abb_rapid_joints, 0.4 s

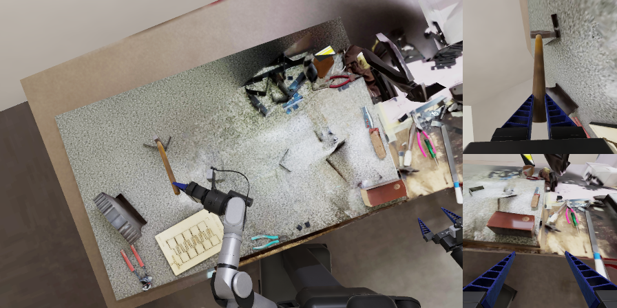R joints 39 -65 -59 -123 -105 57 -115, 339 -424 126, 75 29 -59, 38 -92 3, 103. L joints 61 142 47 -85 47 71 79, 509 616 173, 41 84 -36, -40 -19 -89, 24. Camera 568 389 1479, 4 0 -100, -4 -100 0
T_ROB_R: MoveAbsJ [39.0,-65.5,-58.5,-122.9,-105.0,57.5,-114.8], vmax, fine, tool0;
T_ROB_R: g_MoveTo 103.4;
T_ROB_L: MoveAbsJ [61.5,141.9,46.9,-85.4,47.3,71.4,79.1], vmax, fine, tool0;
T_ROB_L: g_MoveTo 24.0;

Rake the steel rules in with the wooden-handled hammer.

T_ROB_L: MoveAbsJ [49.4,130.3,46.4,-104.9,49.1,83.6,85.4], vmax, fine, tool0;
T_ROB_L: g_MoveTo 0.0;
